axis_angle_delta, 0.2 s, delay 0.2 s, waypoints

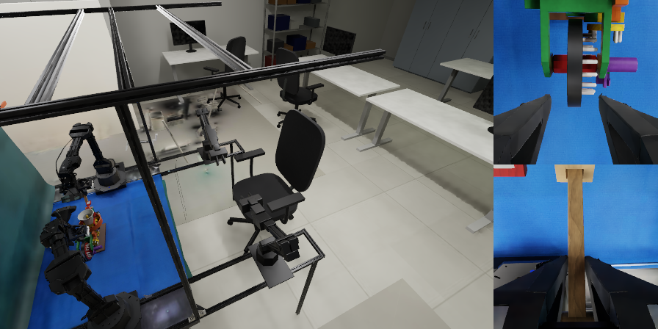R 89 -194 200, 0 -26 -97, 100 -2 0, 11. L 99 130 200, -1 -26 -96, -100 3 0, 34. Camera -346 1033 1182, -32 -70 -63, -91 42 0

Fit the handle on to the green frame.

right position: 0.1 0.7 -1.1; rotation: 0.98 -0.03 0.19 0.2; gripper: 0.0
left position: 0.0 0.0 0.0; rotation: -0.34 -0.90 -0.29 0.4; gripper: 3.5
